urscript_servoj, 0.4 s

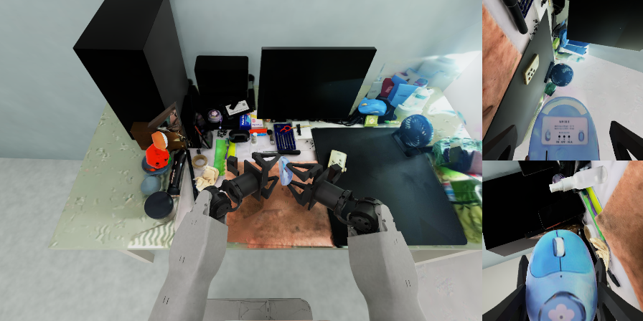R joints 19 -6 1 117 -121 -37 -36, 467 -78 147, 64 73 -23, -34 0 -94, 59. L joints -11 4 -14 -110 115 31 -32, 493 -42 137, 58 -79 -21, 35 1 94, 79. Torso joints -310. Base. Head 0 59. Camera 159 59 724, 52 -1 -85, 0 -100 0
servoj([0.3230, -0.1121, 0.0202, 2.0466, -2.1093, -0.6441, -0.6293]) # right
rq_move(88) # right
servoj([-0.1961, 0.0718, -0.2510, -1.9163, 2.0056, 0.5396, -0.5592]) # left
rq_move(32) # left
set_torso([-0.310])
set_base([0.000, 0.000, 0.0000])
set_head([0.0000, 1.0217])

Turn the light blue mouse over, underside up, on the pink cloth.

rq_move(105) # right
servoj([-0.1757, 0.0634, -0.2723, -1.8892, 1.9928, 0.5200, -0.5436]) # left
set_base([0.000, 0.000, -0.0002])
